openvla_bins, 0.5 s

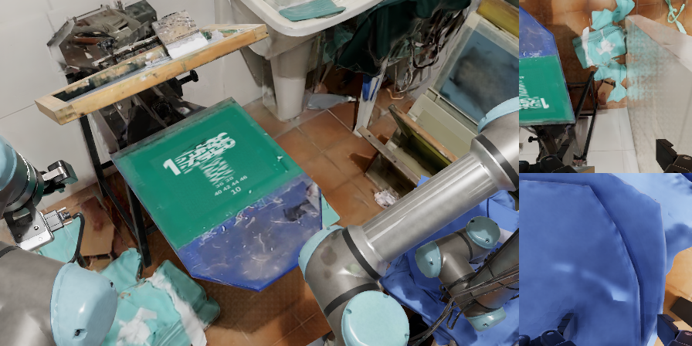R 520 316 1421, 1 59 81, -38 75 -55, 88. L -351 40 779, -24 17 96, -86 42 -29, 88. Camera 1081, 0 -59 -81

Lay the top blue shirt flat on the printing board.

119 133 105 128 128 128 137 128 128 128 128 128 128 255
